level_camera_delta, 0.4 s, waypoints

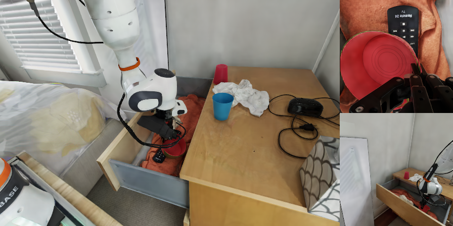R -81 563 557, -13 99 8, -85 -15 51, 5. Camera 423, -6 59 80, 100 9 0

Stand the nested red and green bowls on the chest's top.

R499355498495500492495
